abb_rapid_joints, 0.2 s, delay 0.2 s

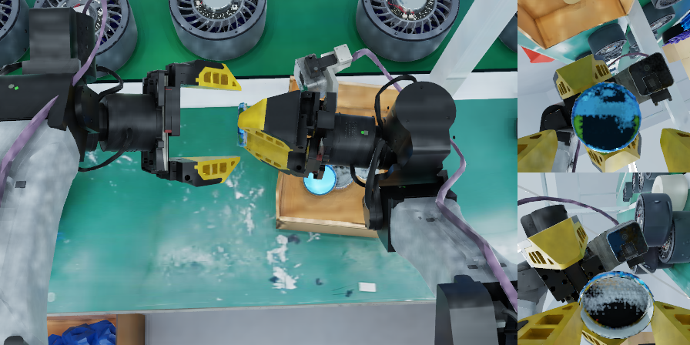R joints 2 87 30 56 -80 90, 287 3 217, 14 99 0, -1 0 -100, 45. L joints 1 85 68 -59 66 -80, 289 25 233, 12 -91 -40, 92 -5 39, 70. Camera 52 0 816, 30 -1 -96, -3 -100 0
T_ROB_R: MoveAbsJ [1.9,86.6,30.4,55.6,-79.9,90.2], vmax, fine, tool0;
T_ROB_R: g_MoveTo 45.0;
T_ROB_L: MoveAbsJ [1.5,85.3,68.2,-58.5,65.7,-80.3], vmax, fine, tool0;
T_ROB_L: g_MoveTo 70.1;

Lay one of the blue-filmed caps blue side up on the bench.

T_ROB_R: MoveAbsJ [1.3,86.0,30.7,59.7,-80.0,90.7], vmax, fine, tool0;
T_ROB_R: g_MoveTo 31.8;
T_ROB_L: g_MoveTo 69.6;
